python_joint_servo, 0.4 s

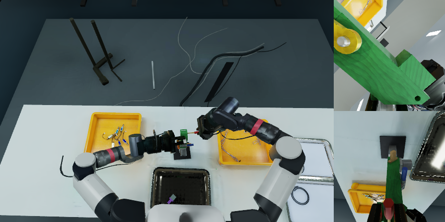R joints -111 -63 82 -89 66 -67 -137, 415 -84 316, -2 34 -94, -99 -10 -1, 12. L joints -70 67 -76 -102 -156 27 98, 375 -6 297, 21 -97 -11, 70 7 71, 14. Camera 30 56 1309, 45 3 -89, 3 -100 -2
right.servo_j([-1.936, -1.105, 1.429, -1.557, 1.156, -1.175, -2.390])
right.gripper.move(0.012)
left.servo_j([-1.216, 1.165, -1.326, -1.784, -2.717, 0.472, 1.717])
left.gripper.move(0.014)

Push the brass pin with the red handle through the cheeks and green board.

right.servo_j([-1.941, -1.086, 1.428, -1.549, 1.156, -1.178, -2.367])
right.gripper.move(0.000)
left.gripper.move(0.000)
